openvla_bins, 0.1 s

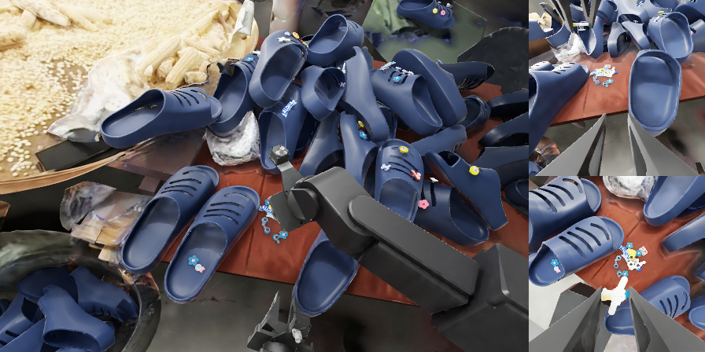R 39 69 532, -30 26 92, 85 -36 38, 37. L 41 248 527, 18 -53 83, 93 36 3, 31. Camera 645, 12 -52 -85

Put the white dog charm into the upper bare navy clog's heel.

112 138 122 134 118 117 0 116 142 123 135 130 121 81
